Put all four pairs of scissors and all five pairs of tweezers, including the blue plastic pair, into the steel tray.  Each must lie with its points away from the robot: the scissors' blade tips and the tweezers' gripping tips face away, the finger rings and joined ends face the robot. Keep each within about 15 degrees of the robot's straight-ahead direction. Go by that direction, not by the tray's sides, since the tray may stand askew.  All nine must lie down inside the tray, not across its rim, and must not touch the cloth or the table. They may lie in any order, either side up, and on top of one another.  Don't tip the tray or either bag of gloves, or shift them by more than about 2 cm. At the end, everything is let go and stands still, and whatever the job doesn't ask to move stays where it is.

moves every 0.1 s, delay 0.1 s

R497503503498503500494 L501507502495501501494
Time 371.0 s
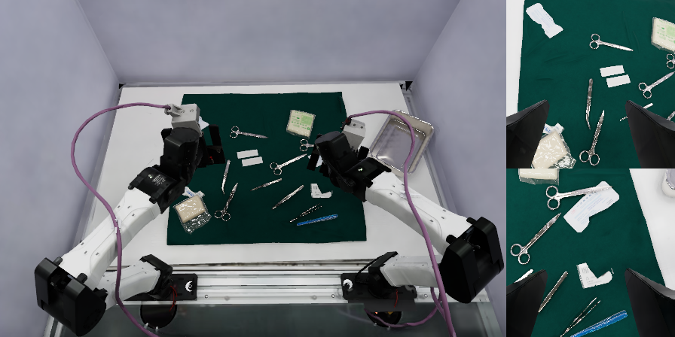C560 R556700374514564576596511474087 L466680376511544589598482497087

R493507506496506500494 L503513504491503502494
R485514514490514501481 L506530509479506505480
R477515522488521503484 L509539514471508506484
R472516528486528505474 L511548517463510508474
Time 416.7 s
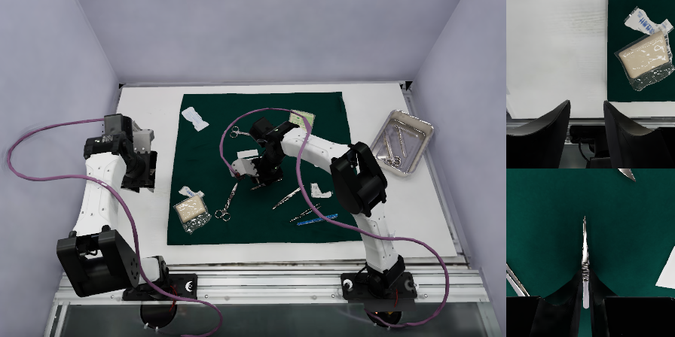C560 R509734374464592484462502593008 L423702354499596528600501501038

R534447511498515502493
R557452516498524502493
R571458520498531502493
R579472519498534502493
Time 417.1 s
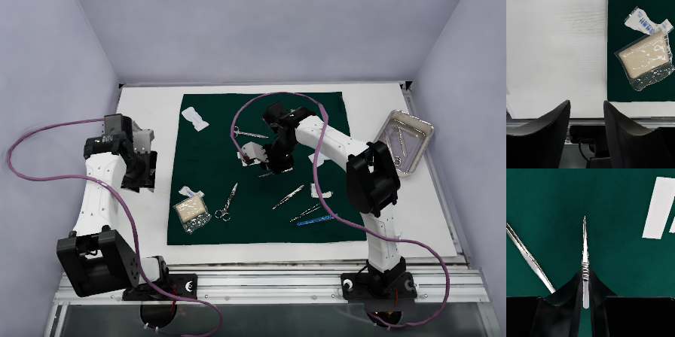C560 R519722380461592490477501597008 L423702354499596528600501501038

R579484520497535501493
R576492522498535501493
R574494527500535501493
R574494529502536501493
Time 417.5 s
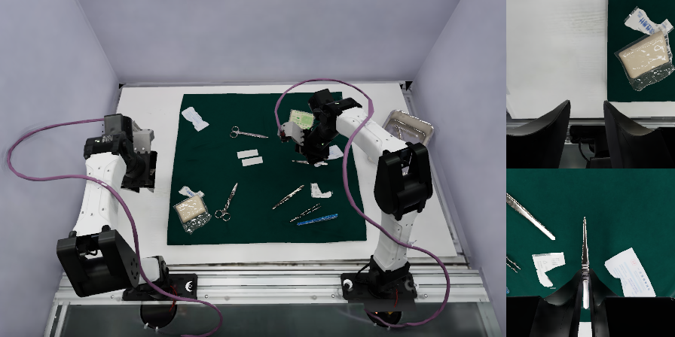C560 R546719386461592502514504599007 L423702354499596528600501501038

R575492530503536501493
R575487531503536500493
R574484531503535500493
R574479532503535500493
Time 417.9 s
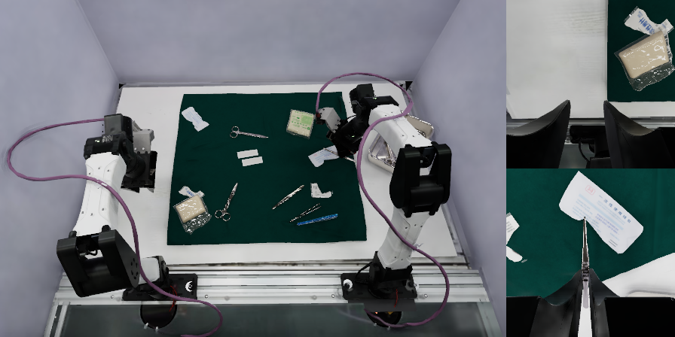C560 R572720394465592516550504586008 L423702354499596528600501501038

R574476535503535500493
R576483535501536500493
R577495530498536501493
R577505526496537501493
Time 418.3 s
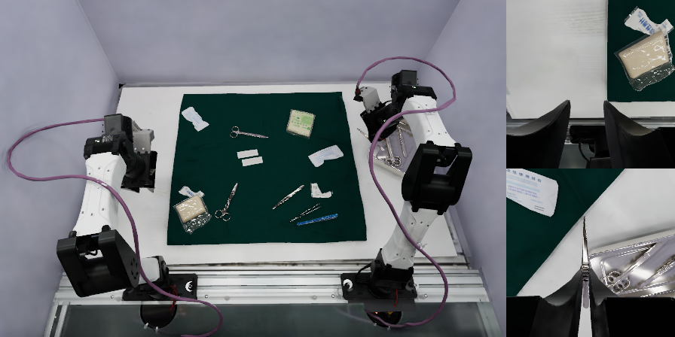C560 R596712406475591533578499563008 L423702354499596528600501501038

R577507525496537501493
R576508526497537501493
R576509527498537501493
R565517522497532502493
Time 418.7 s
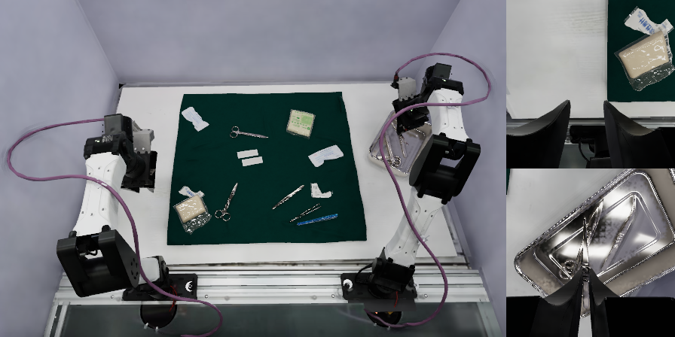C560 R622714415489591539595499530007 L423702354499596528600501501038

R553524516497527502493
R530533506496518502493
R512536502497510502493
R503529502499505501493
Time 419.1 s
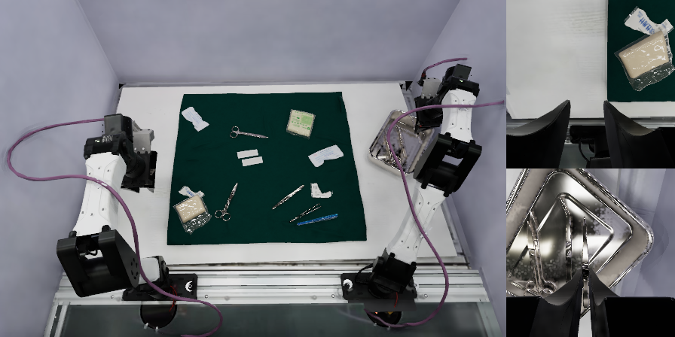C560 R638721419498592539600500505007 L423702354499596528600501501038

R501524505
R503511508503502499493
R503503510504501498493
R503498509503501498493
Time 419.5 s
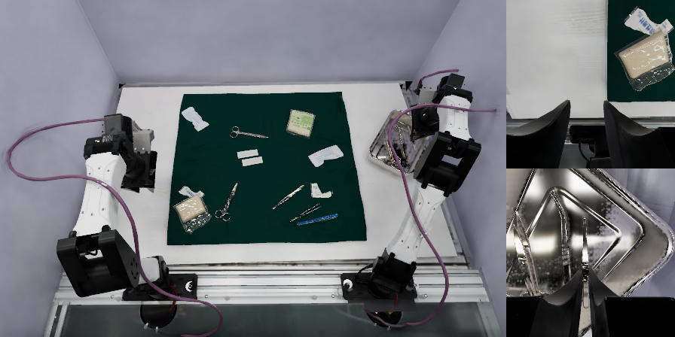C560 R638729418497593536600502502007 L423702354499596528600501501038

R502498507
R501498505
R500498505
R500498505
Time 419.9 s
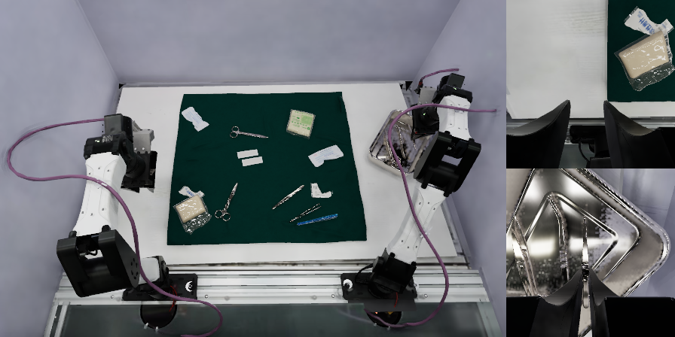C560 R638729418499593537600501501007 L423702354499596528600501501038

R500498505
R500498505
R500498505
R500498505
R500498505
R500498505
R500498505
R500504506
R501509507503499499493
R500516508
R500524506
R499522504
